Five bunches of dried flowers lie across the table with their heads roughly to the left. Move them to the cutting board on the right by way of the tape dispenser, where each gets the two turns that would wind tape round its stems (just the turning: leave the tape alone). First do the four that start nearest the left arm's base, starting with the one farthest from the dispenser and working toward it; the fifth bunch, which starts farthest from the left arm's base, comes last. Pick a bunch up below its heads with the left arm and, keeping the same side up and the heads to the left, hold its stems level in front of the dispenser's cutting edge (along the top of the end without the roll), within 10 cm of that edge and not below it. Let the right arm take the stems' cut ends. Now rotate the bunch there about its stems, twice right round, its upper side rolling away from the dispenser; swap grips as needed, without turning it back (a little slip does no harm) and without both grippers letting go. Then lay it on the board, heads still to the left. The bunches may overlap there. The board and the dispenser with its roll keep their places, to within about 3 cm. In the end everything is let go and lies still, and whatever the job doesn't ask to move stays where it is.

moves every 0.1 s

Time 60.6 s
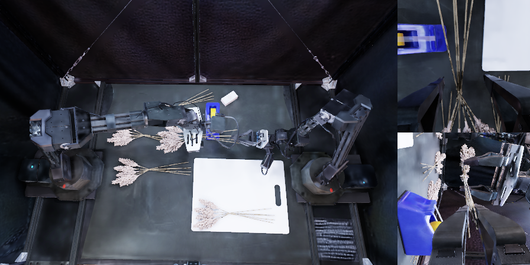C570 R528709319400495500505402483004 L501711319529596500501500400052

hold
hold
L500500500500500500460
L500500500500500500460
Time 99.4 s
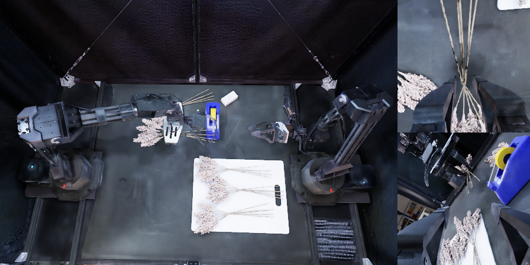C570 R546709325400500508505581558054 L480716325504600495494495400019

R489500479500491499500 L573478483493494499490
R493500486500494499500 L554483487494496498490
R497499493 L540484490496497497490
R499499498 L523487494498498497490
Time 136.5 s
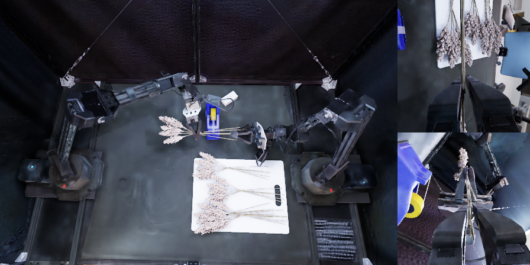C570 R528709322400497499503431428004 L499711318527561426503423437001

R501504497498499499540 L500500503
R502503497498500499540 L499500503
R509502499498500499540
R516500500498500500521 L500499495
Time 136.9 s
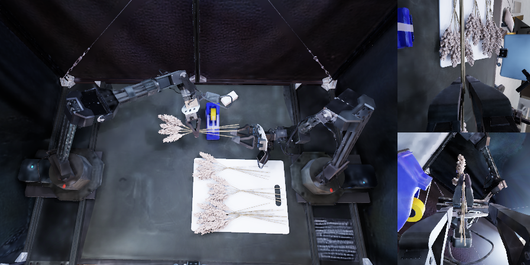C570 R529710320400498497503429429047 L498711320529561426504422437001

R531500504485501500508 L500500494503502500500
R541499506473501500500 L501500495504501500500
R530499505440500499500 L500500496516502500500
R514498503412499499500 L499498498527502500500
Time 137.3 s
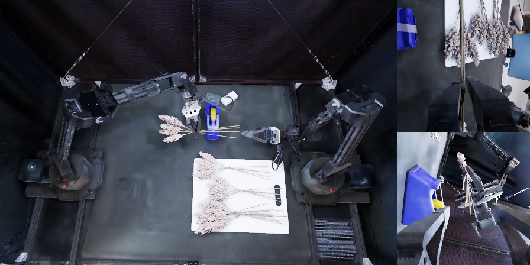C570 R540711322400498499502407462055 L498712320528566430504427432001

R503498498398497500500 L500497498542502500500
R501497500396498500500 L500498499552502501500
R501498502395498499500 L500498500559502500500
R501499504395498499500 L500497502562503500500
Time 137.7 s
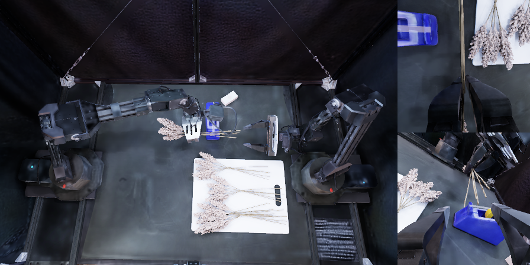C570 R540710320400498498499446584055 L498712320525594477505475403000

R501500505395498499500 L501496504562504500500
R500499506396498499500 L501495505561505500500
R500499506396498499500 L501495507555505500500
R500500506396498498500 L502494508548505500500
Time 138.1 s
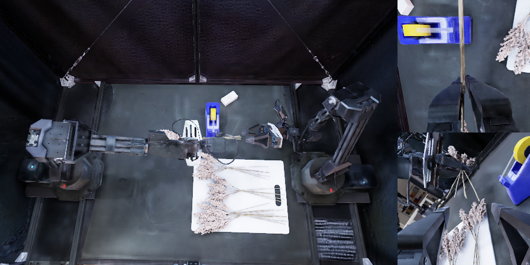C570 R541710320400498498497585552055 L498711320524584549503550413000

R500499505427499499500 L502496507533504500500
R500499504458500500500 L501500506521503501500
R500500503483501500500 L500501506511501501500
R500499502495501500500 L499502504505500501500
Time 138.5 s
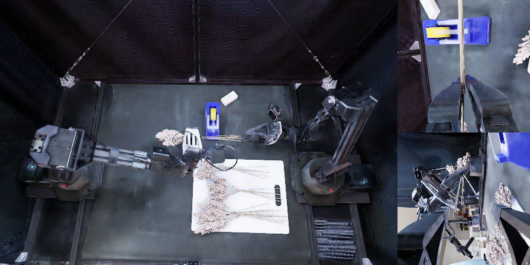C570 R541710322400498498498600500055 L499710321525571565501567426000

L500503502
L500503500
R500499502 L501503500
L500502500
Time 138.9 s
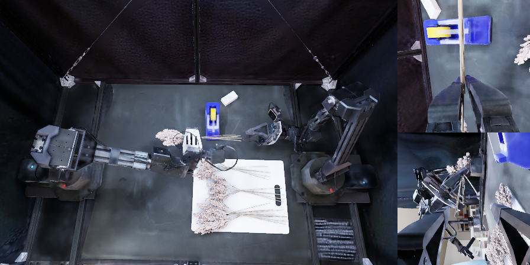C570 R541710322400498499498600499055 L499710322524571566500568427000

hold
hold
hold
hold
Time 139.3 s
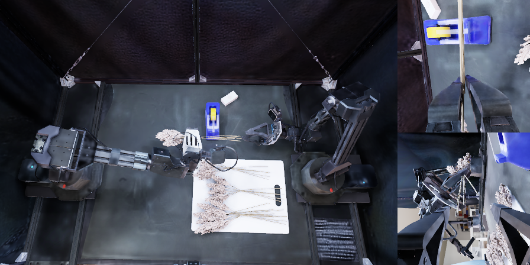C570 R541710322400499499499600499055 L499710322524570567500569428001

hold
hold
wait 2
R491496496478498501500
R481493492456497502500
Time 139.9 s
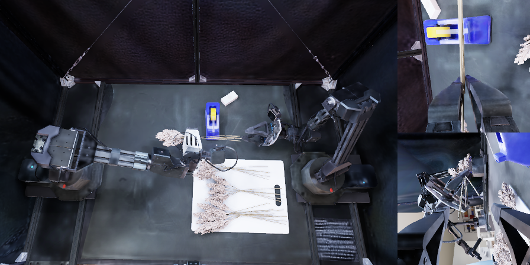C570 R540710322400498500498600491055 L499710322524570567500569428001

R470494490449496501491
R464495494453496501491
R473497499471498500485
R484498501487499500489
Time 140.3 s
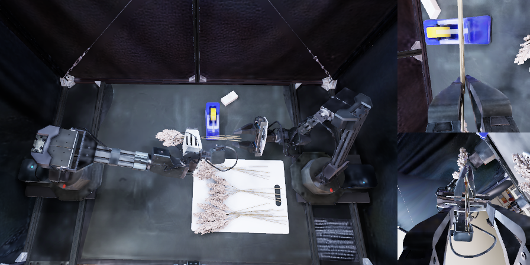C570 R530709318400497496500578438042 L499710322524570567500569428001

R494498504497501500486
R497498504499501501491
R498498502500500501495
R498498501
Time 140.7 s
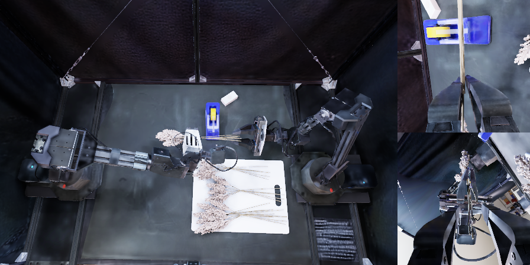C570 R529709319400497498499577436028 L499711322524570567500569428001

R498499501500499501472
R498499501500499501472
R499500500499500500486
hold
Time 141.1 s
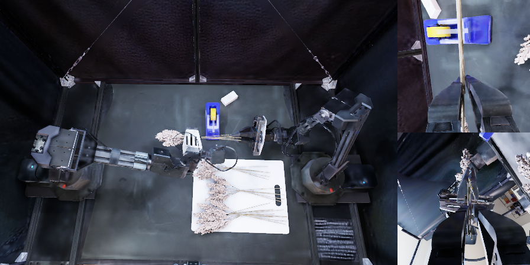C570 R529708320400497497499577436005 L499710322524570567500569428001

hold
hold
R500500500501500500496 L501501500500500500540
R500500500502500500496 L501501500500500499540
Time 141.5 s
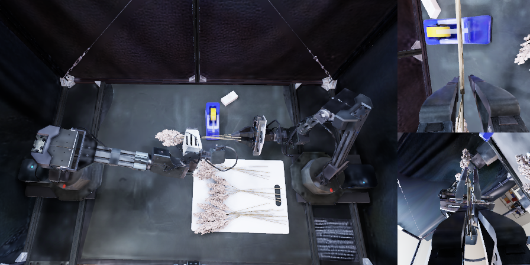C570 R529708320400497497499577436005 L499711322524570567500569428021

R500500500510500500496 L501500499500500499540
R500500500518501501496 L499500500500500500524
R500501500554502501496 L501500498486499501511
R500501500574503502496 L501500498486499501500
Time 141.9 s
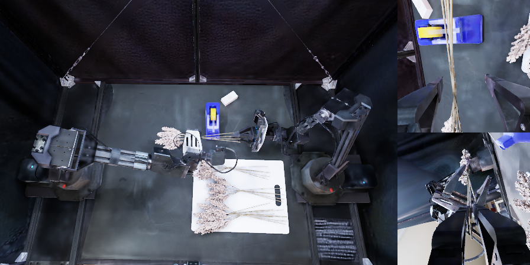C570 R528708319400496497497597476005 L498713320523575562498564423055

R501502500592505502496 L504495500476496499500
R501501501587505502496 L504491501482497497500
R501501502594505502496 L505491501475496496500
R502501503587505502496 L504491500482498497500
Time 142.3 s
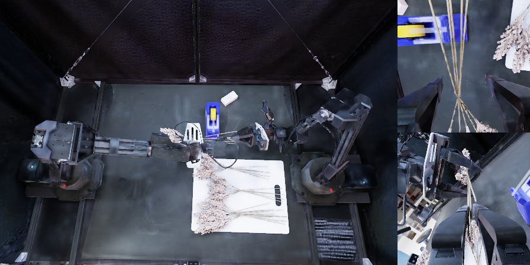C570 R528708319400496497496558581005 L498714319520589541499542409055

R502500503595505503496 L505490500475497496500
R502499502588504503496 L505490500482497496500
R502499502594505503496 L505490501476497496500
R502499502587505502496 L505489500483498496500
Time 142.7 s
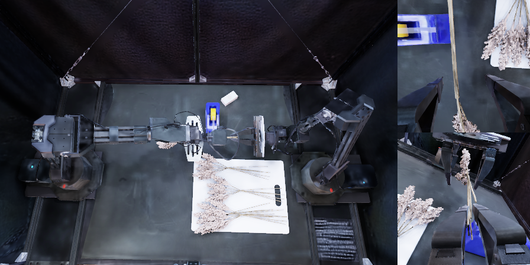C570 R528708319400495497500443582005 L498714318520596518502518402055

R502499502592505502496 L504490501475497496500
R502500501586505502496 L504491501482498497500
R502501499560503501496 L505492503490498497496
R503501498536502500496 L505495502497499498500
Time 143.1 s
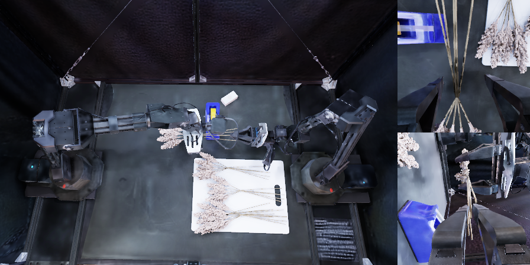C570 R528708320400495497505400499004 L498712318522598502505501400053

R503501497516501500496 L505496499499500498460
R503502497505501499496 L504497501499500498460
R502501497 L505496501499500498463
R503502500 L505496498499501498482
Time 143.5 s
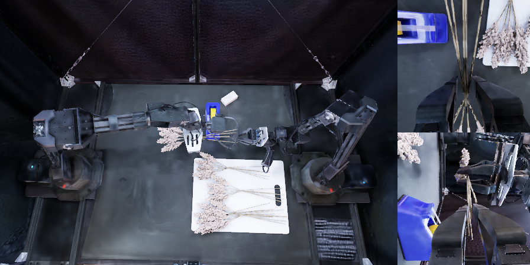C570 R528708319400495496505401488004 L498712319522598502505501400016

R503501502 L504496497499501498485
R503502501 L504497498500500498486
R502502501 L504497498500501498486
R502502502499501499540 L503497499
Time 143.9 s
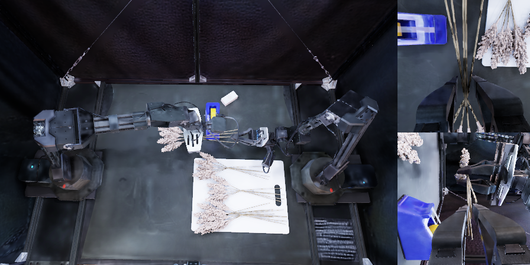C570 R528708319400496497505401488009 L499712319523597501505500400015

R502501502499500500540 L502498499
R510501501498500500540
R517501499497499500521 L497500503
R530502499484498500508 L496500504
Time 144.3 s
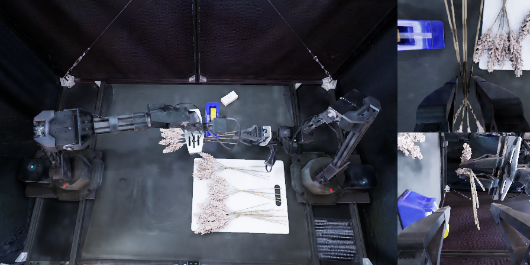C570 R532708320400496498504400492054 L500712317525597501504500400015

R539502499472498500500 L497500504
R529502498437497499500 L497500503
R513501496427496499500 L497500502
R502500493413493499500 L498500502
